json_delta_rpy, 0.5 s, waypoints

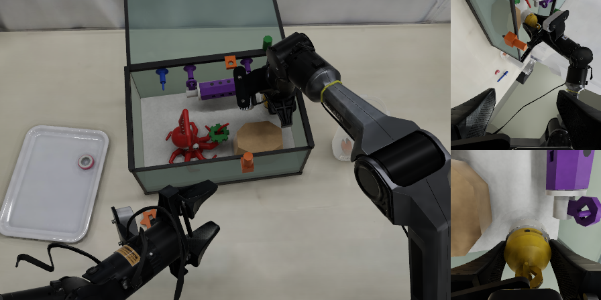R 456 -100 96, 23 0 -97, 97 11 23, 51. L 173 36 243, 62 -69 -38, 52 0 85, 77. Camera 3 4 852, 40 1 -92, -2 -100 -1

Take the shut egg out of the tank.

{"right": {"position": {"x": -3.2, "y": 6.8, "z": 1.3}, "grip": 0.11}}
